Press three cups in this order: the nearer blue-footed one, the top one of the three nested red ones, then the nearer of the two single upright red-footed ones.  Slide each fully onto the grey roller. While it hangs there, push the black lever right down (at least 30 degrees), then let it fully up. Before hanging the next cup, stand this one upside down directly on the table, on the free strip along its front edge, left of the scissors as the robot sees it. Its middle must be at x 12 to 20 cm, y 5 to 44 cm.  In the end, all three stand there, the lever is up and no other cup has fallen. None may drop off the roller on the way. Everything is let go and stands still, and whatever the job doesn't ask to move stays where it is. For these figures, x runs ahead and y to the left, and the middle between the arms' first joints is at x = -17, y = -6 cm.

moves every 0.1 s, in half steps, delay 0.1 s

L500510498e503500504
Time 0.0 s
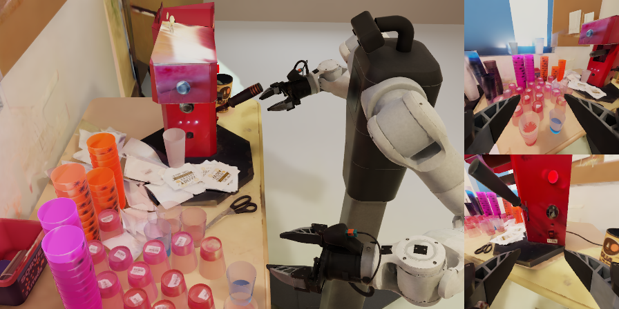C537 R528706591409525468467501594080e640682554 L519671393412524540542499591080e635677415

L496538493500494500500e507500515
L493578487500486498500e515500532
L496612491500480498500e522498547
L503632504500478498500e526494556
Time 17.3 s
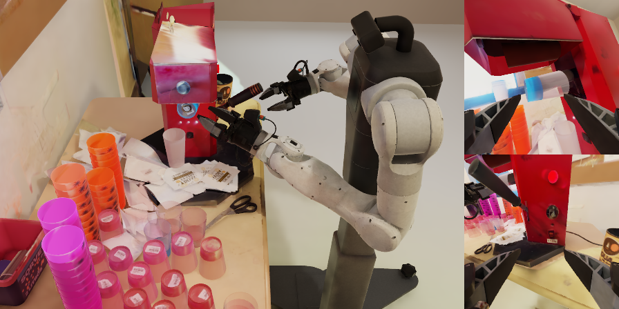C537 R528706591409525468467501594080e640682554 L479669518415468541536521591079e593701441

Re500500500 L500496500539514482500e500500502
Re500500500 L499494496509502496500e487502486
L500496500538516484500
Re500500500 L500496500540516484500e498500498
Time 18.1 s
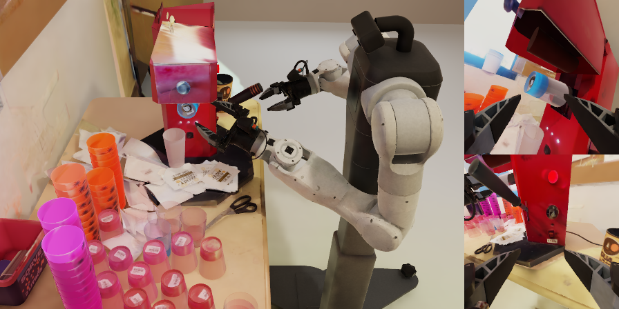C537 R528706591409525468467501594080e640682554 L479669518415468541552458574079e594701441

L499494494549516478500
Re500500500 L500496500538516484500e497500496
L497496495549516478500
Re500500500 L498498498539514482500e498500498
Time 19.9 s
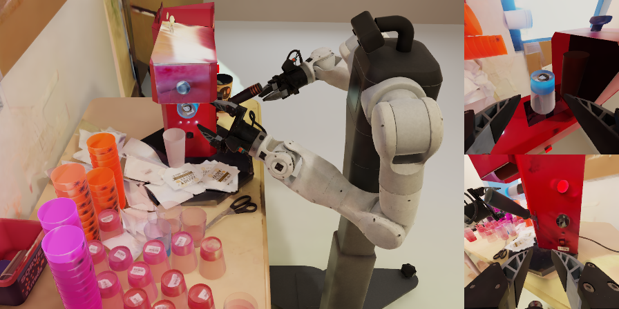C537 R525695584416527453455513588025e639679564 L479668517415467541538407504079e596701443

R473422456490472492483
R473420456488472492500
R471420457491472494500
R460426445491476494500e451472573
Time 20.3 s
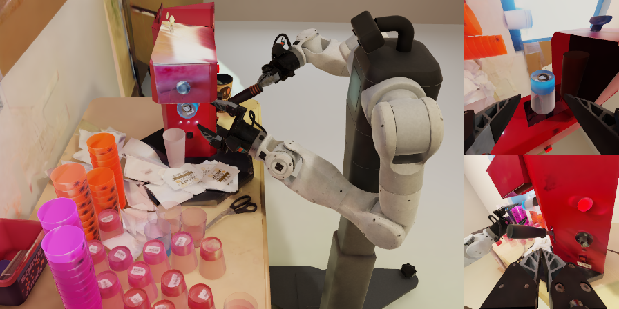C537 R520679574429527435440525576000e632676578 L479668517415467541538407504079e596701443

R451434430491476494500e444472568
R464466444497482495500
R477486466500490498500
R483498475
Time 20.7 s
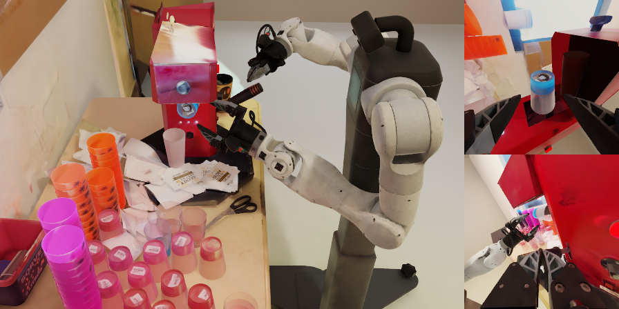C537 R512669564439526425432533566000e623672589 L479668517415467541538407504079e596701443

R483500475498496500500
R484498473498494498500
R485498475498494498500e486486519
R483500475498494500500e486484519
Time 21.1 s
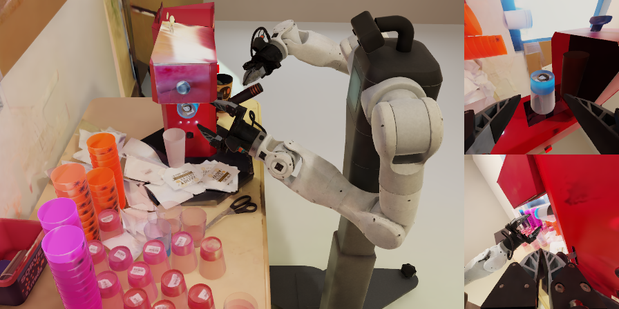C537 R509669559442525422430534563000e620673591 L479668517415467541538407504079e596701443

R485506476500494498500
R489502484
R496508489
R502520487499500504500
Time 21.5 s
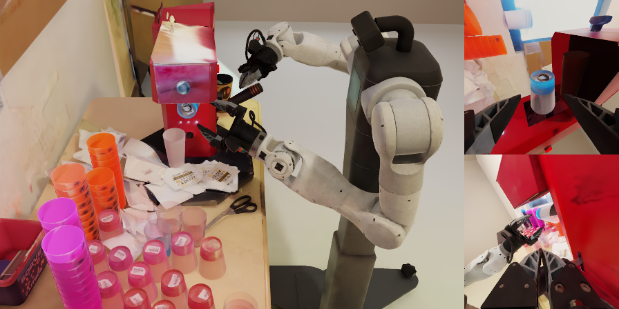C537 R506670555444524421429535561000e617671593 L479668517415467541538407504079e596701443

R504520487499500506500
R509522494499500506500
R516526497500498508500
R518530498499500506500
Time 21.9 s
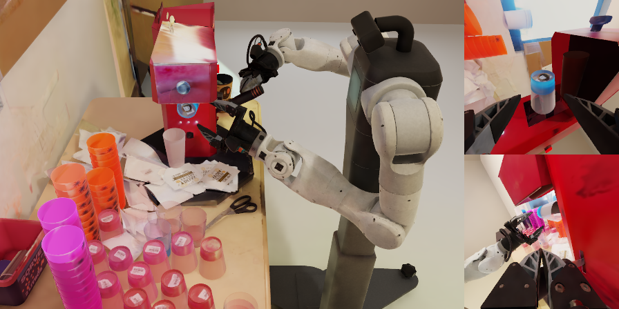C537 R507673553443521420426530561000e619673590 L479668517415467541538407504079e596701443

R518530500499500504500
R516530499497500507500
R514532499497500507500
R515532501499500506500
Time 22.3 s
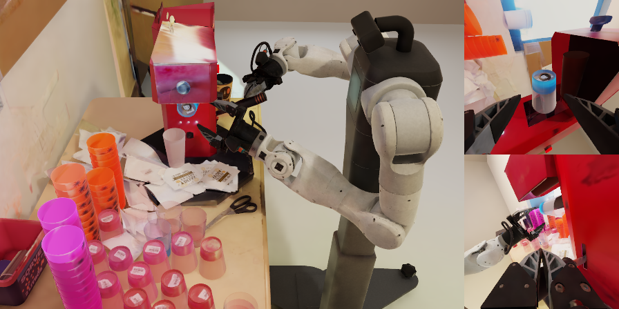C537 R510678553442517420424526560000e623674587 L479668517415467541538407504079e596701443

R513530502500500508500
R513532502499500506500
R513532502499500506500
R515530501498500509500
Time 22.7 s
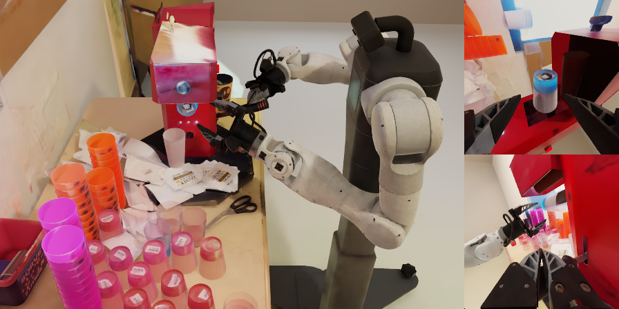C537 R513684553442513420423521560000e626676584 L479668517415467541538407504079e596701443

R512528500497502507500
R508530500499502504500
R508532500499500506500
R508532500500500508500
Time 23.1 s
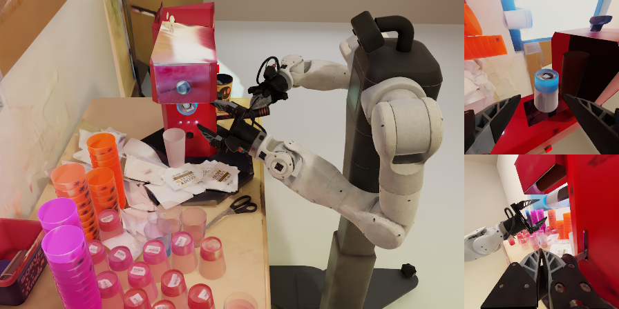C537 R515689553441509420422516560000e627678581 L479668517415467541538407504079e596701443

R506532501500500508500
R506532501500500508500e500500500
R506530501499500506500e500498502
R506532501499500506500
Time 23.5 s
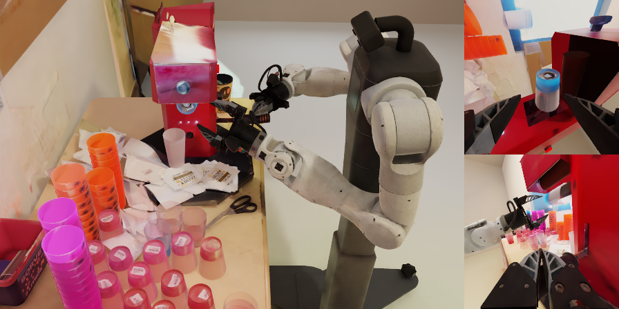C537 R516695554440505420421510560000e628679579 L479668517415467541538407504079e596701443

R506530501499500506500
R504528499499500506500
R502530500500500508500
R500530500499500506500e491500508
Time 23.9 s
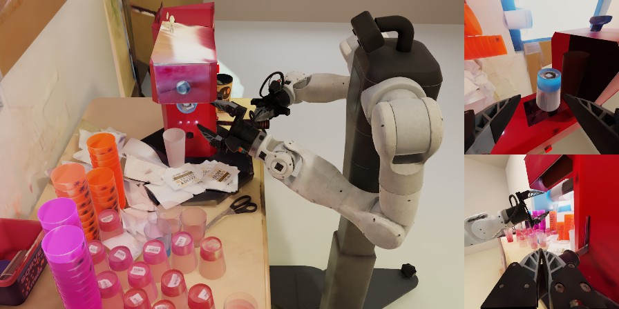C537 R517700554440501420420505560000e627680578 L479668517415467541538407504079e596701443

R500518500e495492515
R502508502
R498466500500500488500
R493428497501500473500
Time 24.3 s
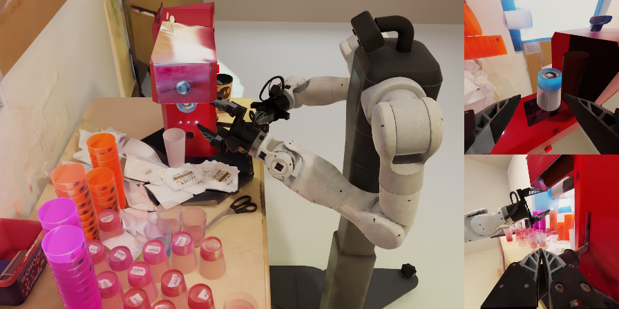C537 R517702554440501420420506560000e626679580 L479668517415467541538407504079e596701443

R485402495504498469500
R478400492503498467500
R466408493502498469500
R460416492502496471500
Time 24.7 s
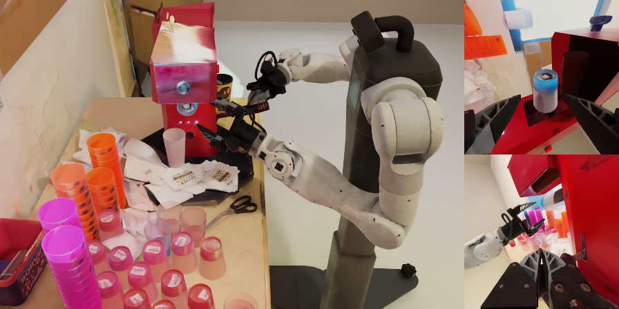C537 R512683554441515421425526561000e626671588 L479668517415467541538407504079e596701443

R464436493504496479500
R468452494506498489500
R483478497503498495500
R495490497
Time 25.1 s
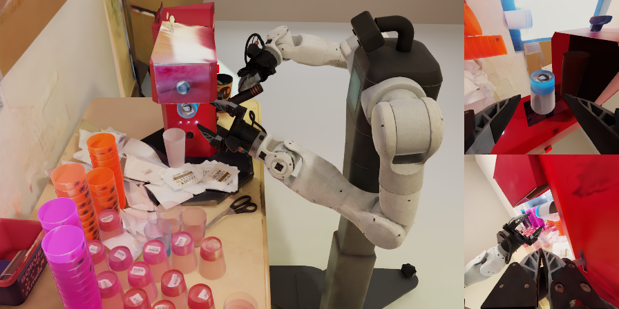C537 R505671553444524420429536561000e618666596 L479668517415467541538407504079e596701443

hold
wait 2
L485492507e476502501
L448478525502502500500e422504497
L422464536e379498496
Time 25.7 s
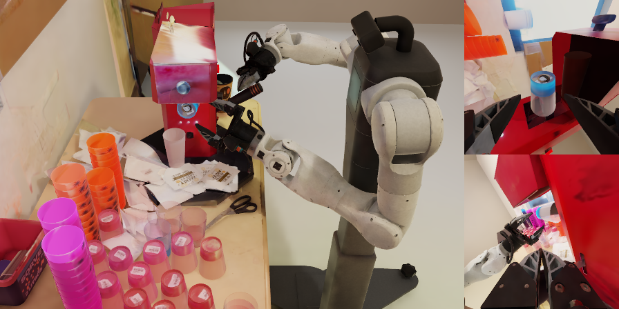C537 R505671553445524420428535560000e617666596 L476667518415468541537407504079e592701443

L433464530e395492495
L471478516e450494496
L495496505
L500504502
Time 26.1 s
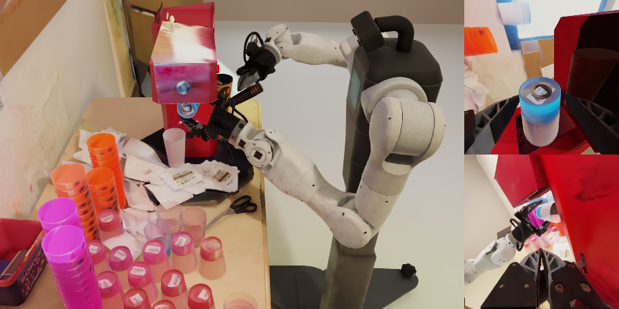C537 R505671553445524420428535560000e617666596 L465662523415467541538408503079e576700442

L500504502
L500504502
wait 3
L500502500498502500474
L500500500498502500474
L500498500500500500486
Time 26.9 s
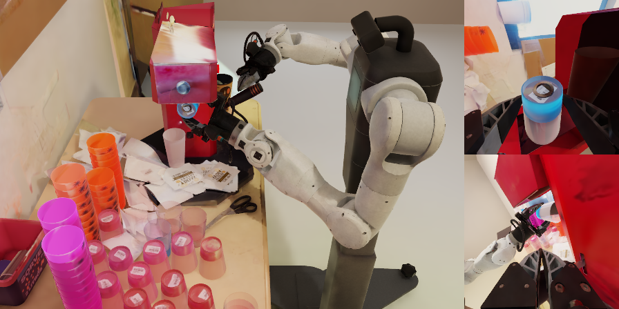C537 R505671553445524420428535560000e617666596 L465663523415467542538407504064e576700442

L500496500500500500493
L500498500500500500493
L502498500500500500493
hold
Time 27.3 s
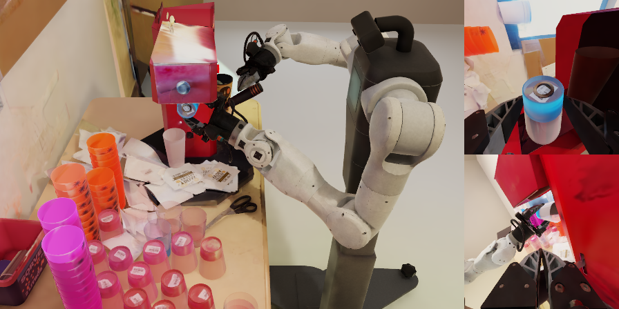C537 R505671553445524420428535560000e617666596 L465663523415468542537407504061e576700442

hold
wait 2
L500502488e497500484
L497502456500500502490e489498447
L496500419e483490404
